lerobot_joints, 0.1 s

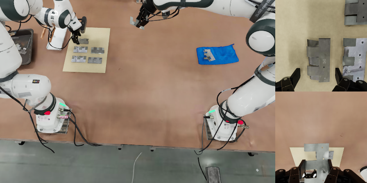R joints 27 15 19 -105 22 137 120, 456 16 303, -2 47 -88, -100 -2 1, 51. L joints 2 26 -9 -127 8 152 76, 536 460 20, -3 -1 -100, -100 -3 3, 76. Camera -285 1 1067, 37 0 -93, 4 -100 2
{"right_j1.pos": 26.5, "right_j2.pos": 14.7, "right_j3.pos": 19.4, "right_j4.pos": -104.9, "right_j5.pos": 21.5, "right_j6.pos": 137.0, "right_j7.pos": 119.9, "right_grip.pos": 58, "left_j1.pos": 2.2, "left_j2.pos": 25.8, "left_j3.pos": -9.0, "left_j4.pos": -127.4, "left_j5.pos": 8.2, "left_j6.pos": 152.0, "left_j7.pos": 76.2, "left_grip.pos": 85}

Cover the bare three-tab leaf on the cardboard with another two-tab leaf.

{"right_j1.pos": 27.1, "right_j2.pos": 16.6, "right_j3.pos": 19.6, "right_j4.pos": -104.9, "right_j5.pos": 21.1, "right_j6.pos": 139.1, "right_j7.pos": 120.0, "right_grip.pos": 36, "left_j1.pos": 2.2, "left_j2.pos": 20.6, "left_j3.pos": -9.4, "left_j4.pos": -128.4, "left_j5.pos": 5.6, "left_j6.pos": 147.8, "left_j7.pos": 70.7, "left_grip.pos": 85}
